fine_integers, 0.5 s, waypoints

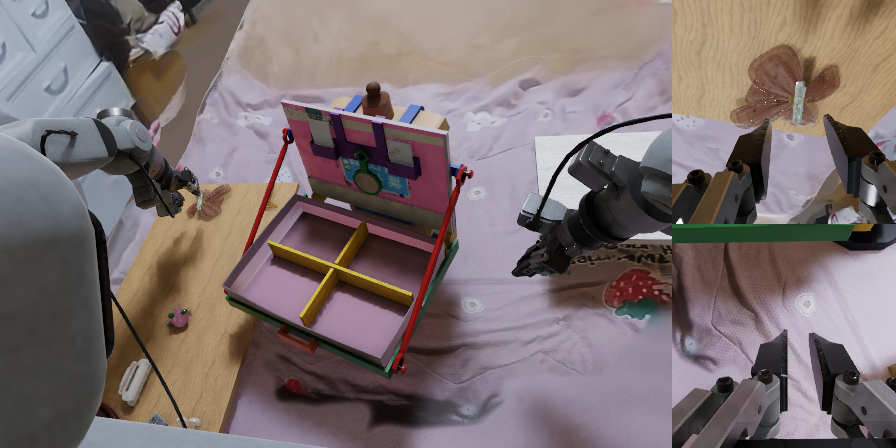R 471 -236 196, 18 48 -86, 94 -35 0, 17. L 695 445 127, 47 15 -87, -34 94 -2, 34. Camera 1 -193 860, 61 29 -74, 19 -96 -22
47055,-23607,19551,-22669,-15764,-6260,1712,69514,44528,12662,-4633,25856,977,3371

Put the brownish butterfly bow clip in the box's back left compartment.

47989,-24808,18631,-22687,-15772,-6242,1758,70838,45074,11805,-5136,25754,1243,3320
